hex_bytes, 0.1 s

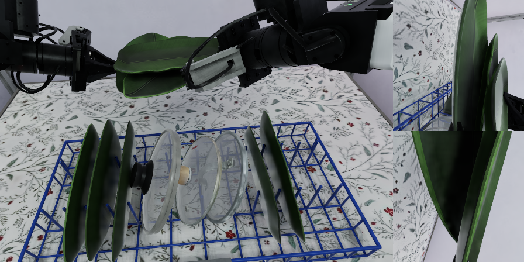R 39 243 425, -46 50 73, -34 -86 38, 3. L -178 279 455, 85 38 35, 40 -92 4, 2. Camera 486, -3 73 69, 100 3 0

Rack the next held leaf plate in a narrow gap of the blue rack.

7FC80D7F6800800800FFF800800800800800800FFF
